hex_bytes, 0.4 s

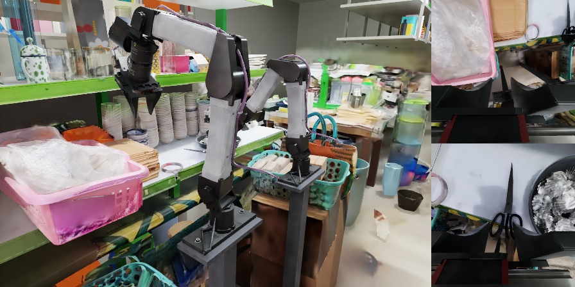R -13 408 1202, -72 63 30, 39 1 92, 57. L -212 150 807, -29 86 41, 74 -7 66, 45. Camera 434, 0 29 96, 100 0 0

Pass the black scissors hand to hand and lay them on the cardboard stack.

9737866B093C82671ED2A80E93D8EB6418CC9947C6
